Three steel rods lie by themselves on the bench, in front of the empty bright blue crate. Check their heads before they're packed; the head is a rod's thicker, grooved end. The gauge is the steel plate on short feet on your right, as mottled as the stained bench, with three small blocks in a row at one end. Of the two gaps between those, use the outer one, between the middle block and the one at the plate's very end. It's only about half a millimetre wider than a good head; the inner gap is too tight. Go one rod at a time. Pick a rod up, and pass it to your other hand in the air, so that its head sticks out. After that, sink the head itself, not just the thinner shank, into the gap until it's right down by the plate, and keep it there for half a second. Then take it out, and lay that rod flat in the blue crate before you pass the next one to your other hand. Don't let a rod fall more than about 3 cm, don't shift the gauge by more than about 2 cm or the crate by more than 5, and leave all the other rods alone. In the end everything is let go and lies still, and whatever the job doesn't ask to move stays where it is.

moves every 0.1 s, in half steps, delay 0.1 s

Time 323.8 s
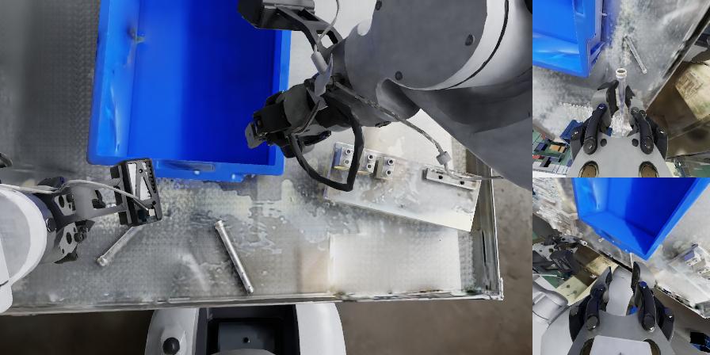C585 R500619273451587488584550521035e593588239 L449636252503599511505510401010e376573213

L568470504514576500492
L578474505517574496492
L589476507518574490492
L601482509518574488492e530496537
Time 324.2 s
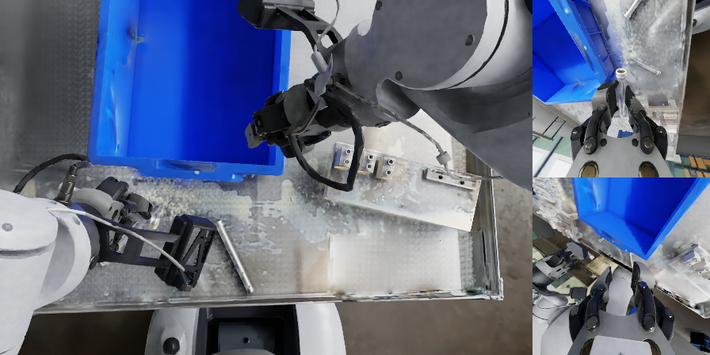C585 R500619273451587488584550521035e593588239 L465631253514597518452522415010e381569220

L607486511518572483492e533512541
L610490512518570480492
L614492511519566478492
L595494508515556483492
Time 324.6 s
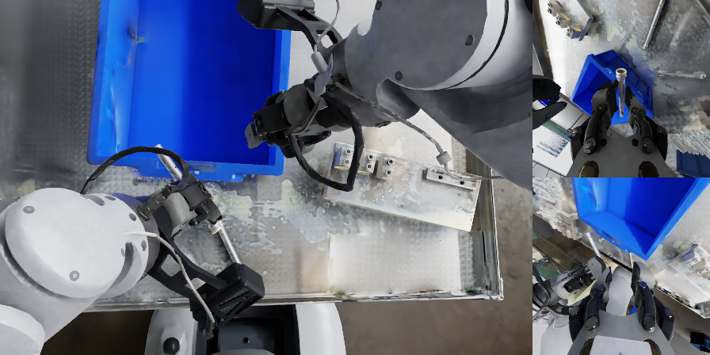C585 R500619273451587488584550521035e593588239 L485629255534592518424539448010e387569227

L579496509513550487492
L550498509509532492492e525490519
L529500504504518495492
L512498504503508498492
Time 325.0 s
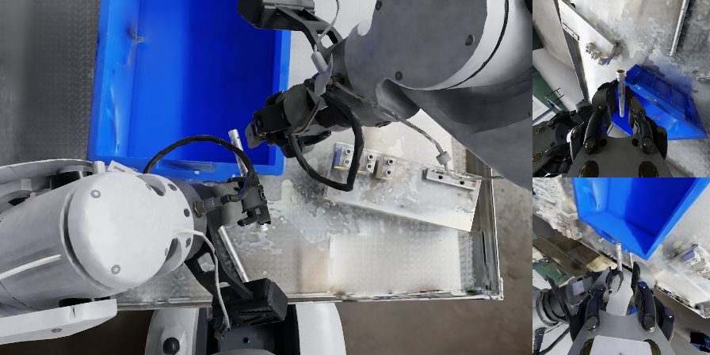C585 R500619273451587488584550521035e593588239 L499628256548587513416549476010e392567231

L504500502e503490501
Le502490499
hold
hold
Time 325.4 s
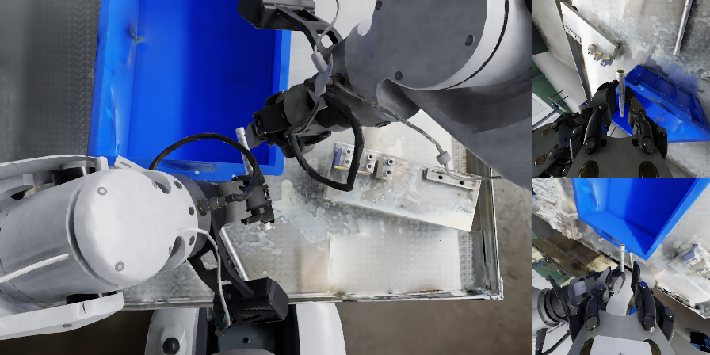C585 R500619273451587488584550521035e593589239 L500628256548587512416550478010e393565232

hold
R492518498499500498500
R482534495497500499500
R474548491494500499495 Le505468494
R472550488496500498495e491504504 Le509458492
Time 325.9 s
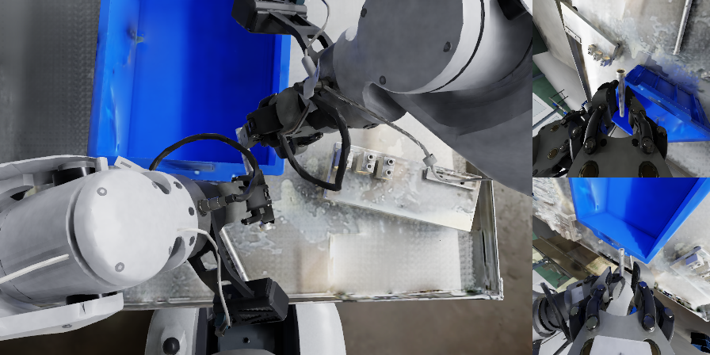C585 R498623273451587487584550520034e592590239 L501628256549586512416550478010e393565231

R479538490e497490502 L495500503
R491522494
R495508496500498500469 Le508472494
R497502495500498500469 Le507470493
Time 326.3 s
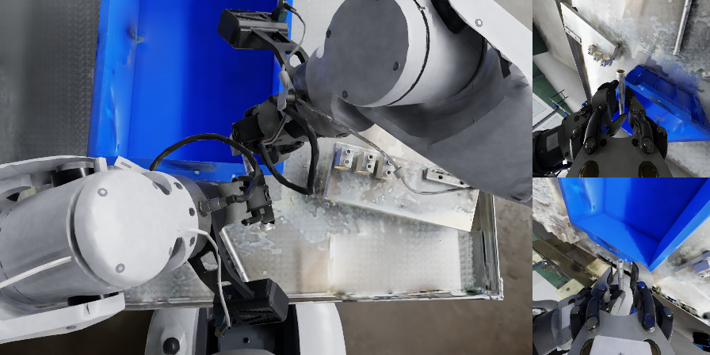C585 R495629272452587486585550519024e591590240 L501628256549587512416550479010e394561231

R498502497500498500483
R498502497500500500490
R498502497500500500490
R499502496500500500490
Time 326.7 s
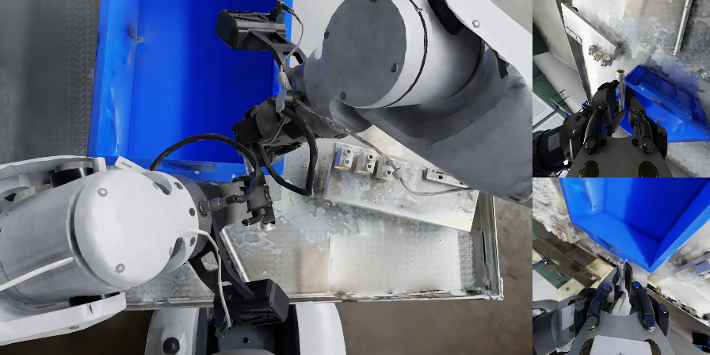C585 R495629272452587487584550520010e591590240 L500628256549587512416550479010e395558230

L499500503500498500524
L499500503500498500524
L500500500500500500518
L502500496
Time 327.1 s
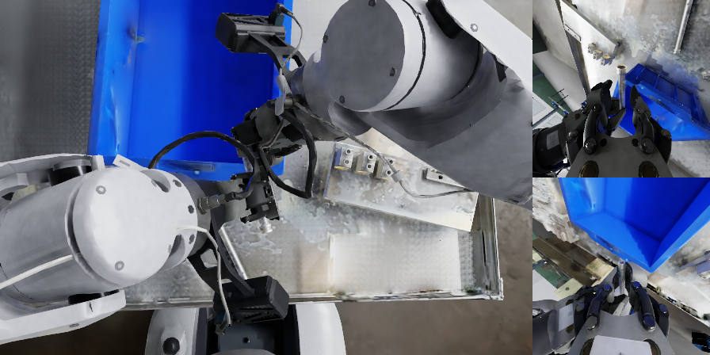C585 R495629271452587486584550520010e591591240 L500628257548587513416550478030e395557230

hold
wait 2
L483474492
L463448489501502502500
R512500507502504496490e511466495 L430462483502520513500
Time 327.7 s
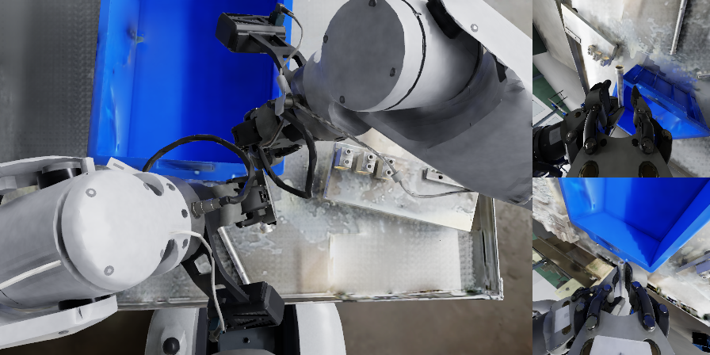C585 R495629271452587486584550520010e592589239 L497623255548587511416549478032e392556226

R525504512504508492490e519456492 L406492472503536525500e465472449
R562508530514516481490 L390522466503542532500e475462449
R585512539519524475490 L380540466503548539500
R606514549523532470490 L379550464501550540506
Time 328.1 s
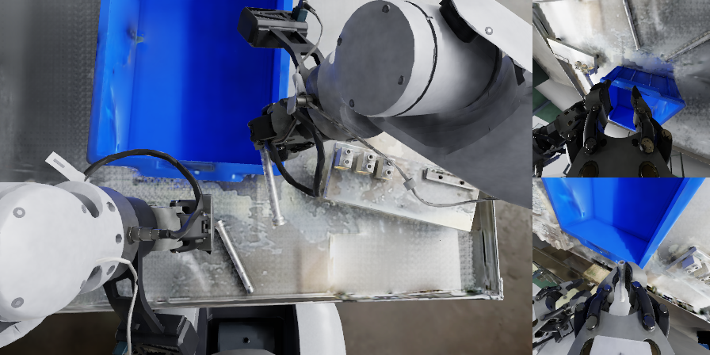C585 R503631275459591495590541514010e595582237 L478625248532595501405532505032e387551218

R618516552525536466490 L383552464502548538506
R625518555524536464490e519350450 L396564469501548530506
R638512560528538459490 L409574473501548526500e498488487
R627514558527534462490 L425588476499544520500e502498503
